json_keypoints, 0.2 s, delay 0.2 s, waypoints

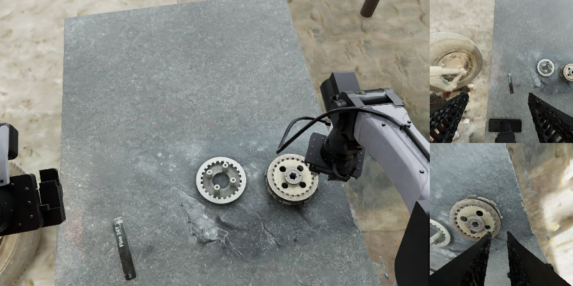R 317 -237 76, 0 1 -100, -48 -88 -1, 28. L 272 262 307, 47 0 -88, 1 -100 0, 94. Camera 58 34 808, 44 -8 -89, -17 -98 0
{"right": {"points": [317.4, -238.7, 195.9, 328.8, -216.1, 76.1, 305.5, -258.3, 75.7]}, "left": {"points": [215.2, 262.4, 413.1, 272.4, 205.3, 307.7, 271.6, 319.3, 307.2]}}

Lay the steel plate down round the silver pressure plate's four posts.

{"right": {"points": [318.5, -237.8, 188.0, 327.5, -216.0, 68.0, 303.5, -257.4, 68.2]}}
